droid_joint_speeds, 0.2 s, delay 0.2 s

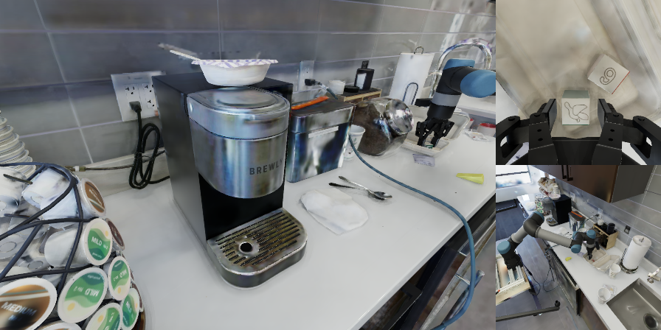R joints -223 -41 59 -107 -90 -17, 669 -448 34, 1 0 -100, -45 -89 0, 46. Camera 349 619 411, 72 -49 -48, -56 -83 0

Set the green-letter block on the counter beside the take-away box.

[0.00, 0.00, 0.00, -0.01, 0.00, 0.01, 0.93]
